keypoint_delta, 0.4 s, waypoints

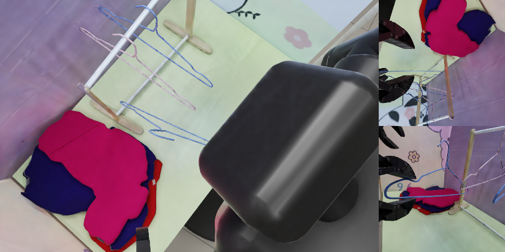R 89 783 88, -94 32 -13, 29 93 25, 46. L -107 656 -131, -20 59 78, 11 -78 62, 62. Camera 1012, 0 98 19, 100 0 0

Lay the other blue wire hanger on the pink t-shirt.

R515515480519547486490459473 L500500500501496503500503498
